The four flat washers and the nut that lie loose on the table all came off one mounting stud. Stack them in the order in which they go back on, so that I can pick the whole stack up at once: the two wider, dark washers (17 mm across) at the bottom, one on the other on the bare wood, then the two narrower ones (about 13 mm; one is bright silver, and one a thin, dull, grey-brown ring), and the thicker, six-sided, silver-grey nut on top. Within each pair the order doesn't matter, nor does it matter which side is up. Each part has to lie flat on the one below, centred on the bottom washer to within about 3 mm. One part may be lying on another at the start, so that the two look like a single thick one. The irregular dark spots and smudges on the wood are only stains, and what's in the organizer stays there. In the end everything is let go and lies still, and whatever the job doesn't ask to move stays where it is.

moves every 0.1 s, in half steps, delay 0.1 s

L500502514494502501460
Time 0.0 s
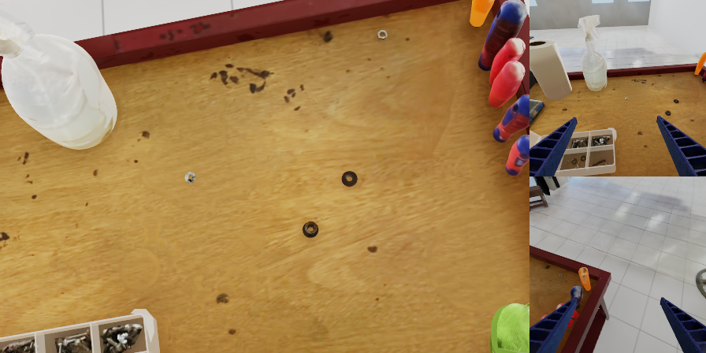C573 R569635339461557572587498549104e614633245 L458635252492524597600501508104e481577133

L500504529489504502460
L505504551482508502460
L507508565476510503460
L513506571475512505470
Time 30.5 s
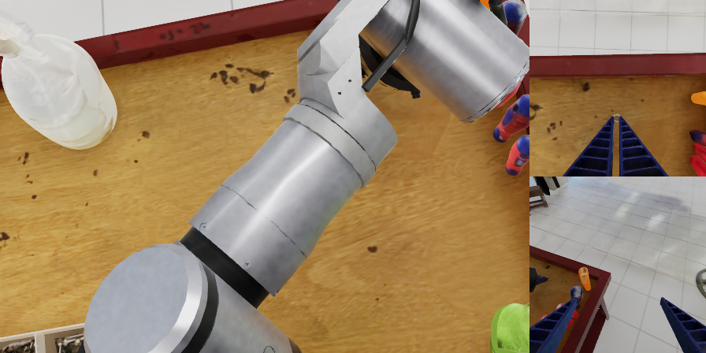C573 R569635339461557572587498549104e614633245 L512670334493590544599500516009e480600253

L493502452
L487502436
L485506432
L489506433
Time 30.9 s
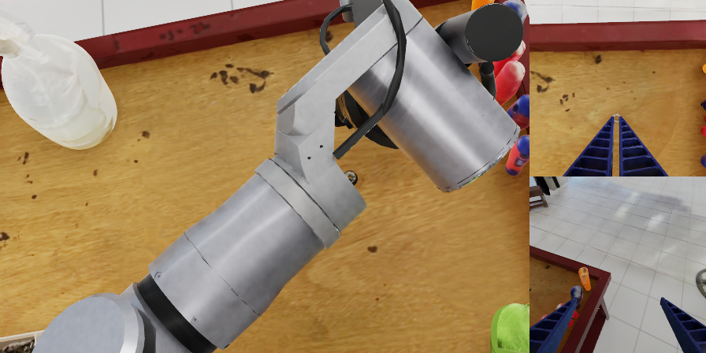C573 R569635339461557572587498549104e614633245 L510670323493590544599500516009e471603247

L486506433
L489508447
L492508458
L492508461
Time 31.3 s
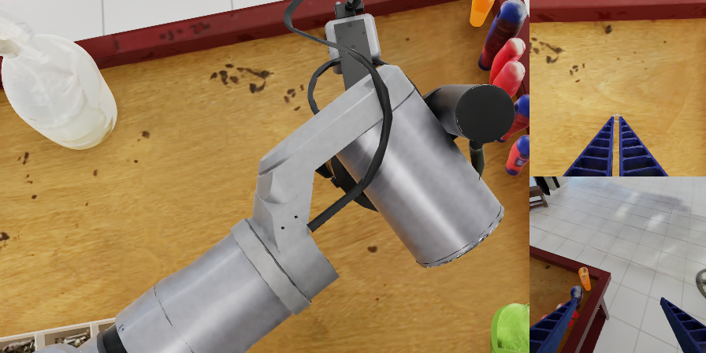C573 R569635339461557572587498549104e614633245 L507671312493590544599500516009e464605240

L491508463e488516471
L495506475e493514478
L496508481
L495508482
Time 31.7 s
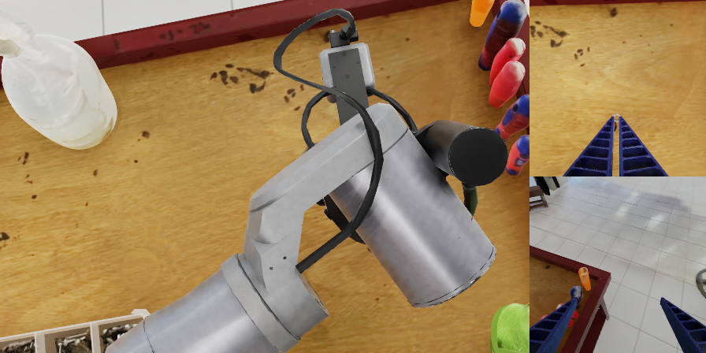C573 R569635339461557572587498549104e614633245 L506672306493590544599500515009e462607235

L495508482
L496506485
L497506486
L498506489
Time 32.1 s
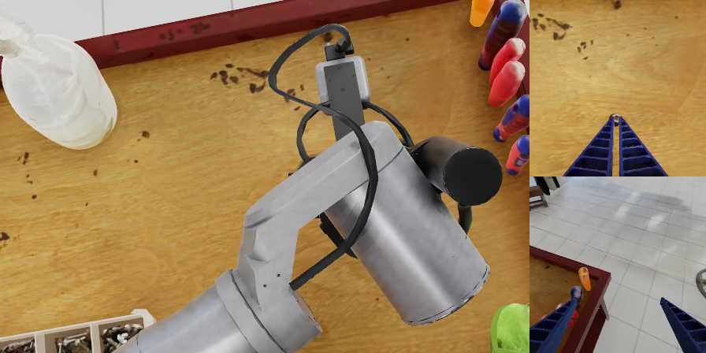C573 R569635339461557572587498549104e614633245 L505673303493590544599500516009e460607233

L498508492
L497512493
L497512493
L496508495
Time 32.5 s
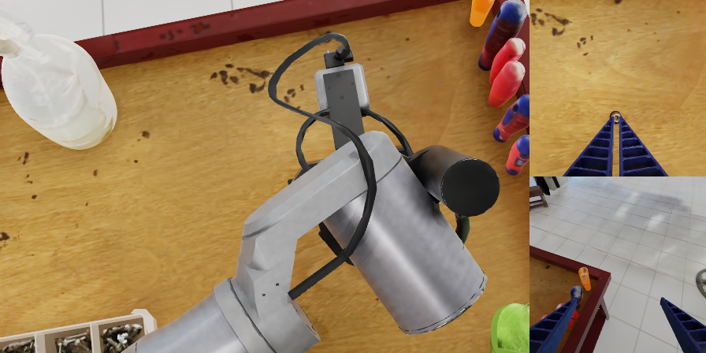C573 R569635339461557572587498549104e614633245 L505674302493590544599500515009e460608232

L498504496
L499504497
L499504497
hold
hold
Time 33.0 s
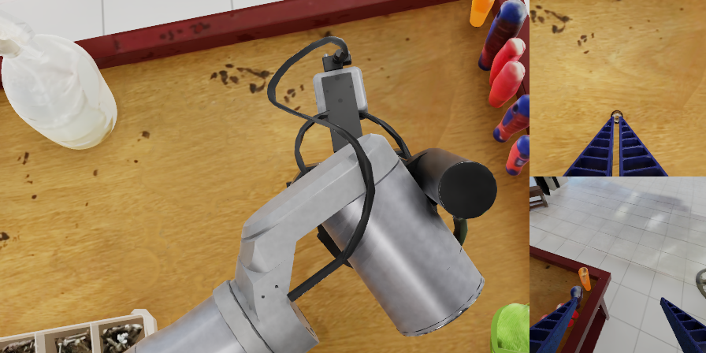C573 R569635339461557572587498549104e614633245 L504675302493590544599500516009e460608232

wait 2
L500500500500500500523
L500500500500500500523
L500500500500500500514
hold
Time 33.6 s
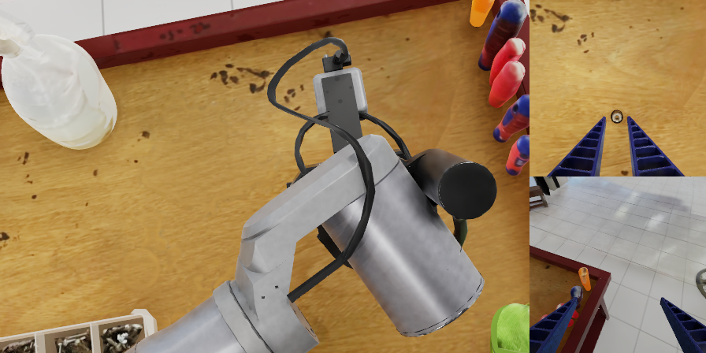C573 R569635339461557572587498549104e614633245 L504675302493590544599500516030e460608232

hold
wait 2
L500492500
L500484500
L501462496
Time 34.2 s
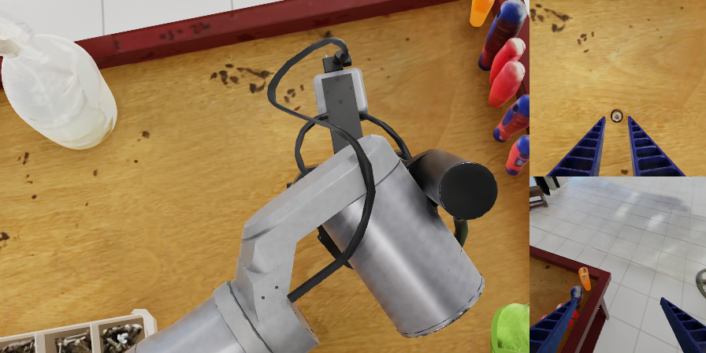C573 R569635339461557572587498549104e614633245 L504674302493590543599500516031e460608232

L501446491
L504440486
L505440482
L504454486
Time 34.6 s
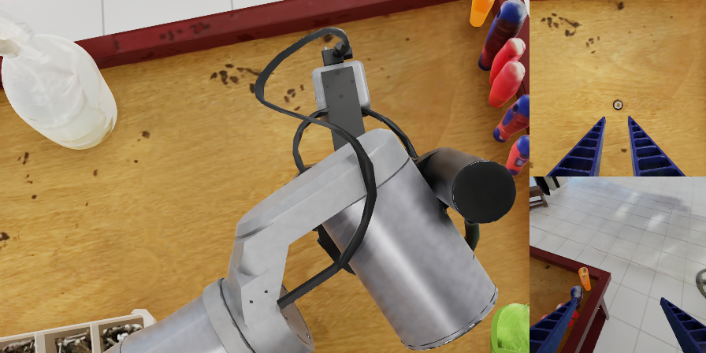C573 R569635339461557572587498549104e614633245 L505664298493590543599500516031e458605233

L503470492
L501486496
L500494500e494486506
Le494488506
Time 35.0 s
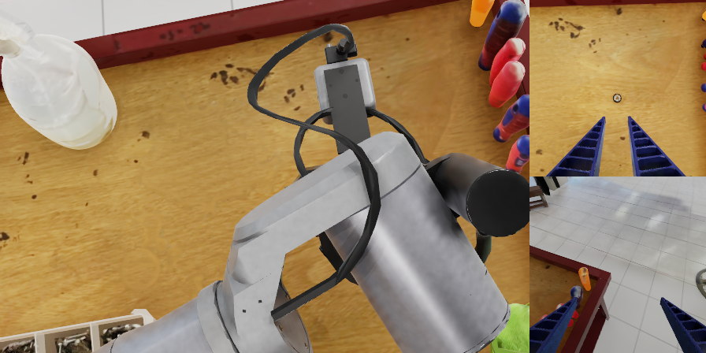C573 R569635339461557572587498549104e614633245 L505660297493590543599500516031e457603233

hold
hold
hold
hold
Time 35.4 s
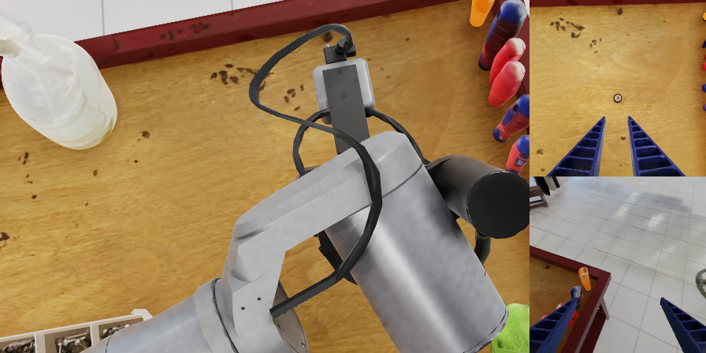C573 R569635339461557572587498549104e614633245 L505660297493590543599500516031e456602234

hold
hold
hold
hold
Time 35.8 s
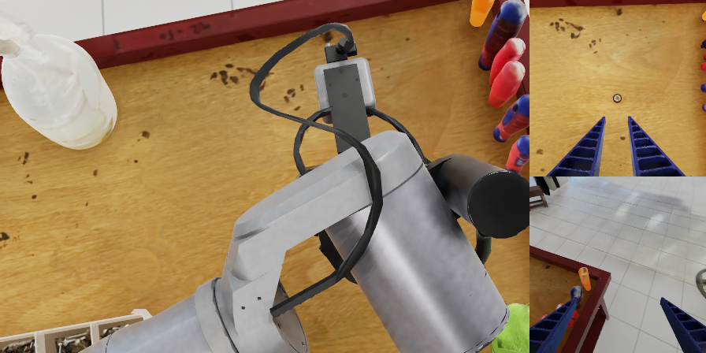C573 R569635339461557572587498549104e614633245 L505659297493590543599500516031e456602234

hold
hold
hold
hold
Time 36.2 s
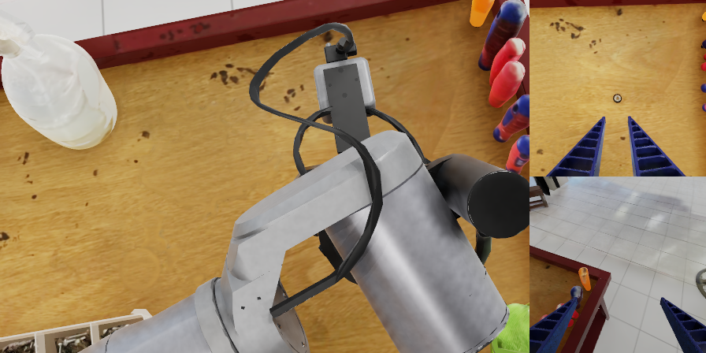C573 R569635339461557572587498549104e614633245 L505659297493590544599500516031e456602234

hold
hold
hold
hold
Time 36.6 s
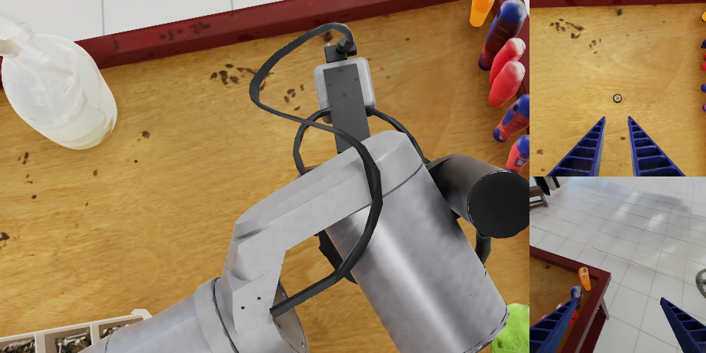C573 R569635339461557572587498549104e614633245 L505659297493590544599500516031e456602234

done
